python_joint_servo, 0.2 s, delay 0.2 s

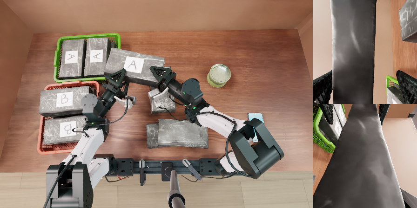R joints 35 92 41 51 -16 -91, 360 51 255, 64 77 -1, 0 1 100, 48. L joints 0 69 20 45 34 91, 346 167 238, 84 -54 -4, -5 0 -100, 88. Camera 15 26 913, 31 2 -95, 0 -100 -2
right.servo_j([0.609, 1.606, 0.714, 0.893, -0.280, -1.584])
right.gripper.move(0.048)
left.servo_j([0.004, 1.204, 0.344, 0.794, 0.591, 1.596])
left.gripper.move(0.088)

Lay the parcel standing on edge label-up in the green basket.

right.servo_j([0.609, 1.604, 0.712, 0.891, -0.279, -1.583])
right.gripper.move(0.004)
left.servo_j([-0.033, 1.249, 0.407, 0.817, 0.546, 1.585])
left.gripper.move(0.048)
